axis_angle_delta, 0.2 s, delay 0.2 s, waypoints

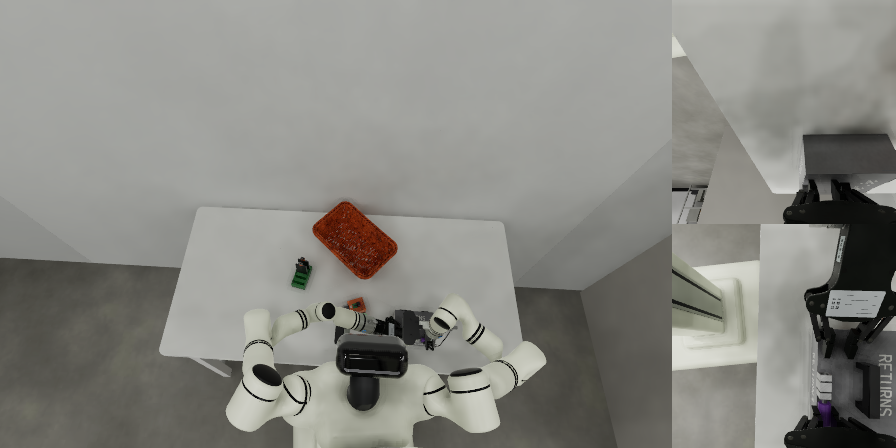R 211 -234 63, 1 0 -100, 100 -6 1, 14. L 232 -153 62, -6 -81 -59, 100 -7 0, 20. Camera -90 48 1405, 48 1 -87, 0 -100 -1

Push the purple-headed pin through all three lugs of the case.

right position: 0.0 0.6 0.0; rotation: -0.95 -0.14 -0.26 0.3; gripper: 0.0
left position: 0.0 0.6 -0.6; rotation: 0.99 -0.01 0.16 1.4; gripper: 2.0
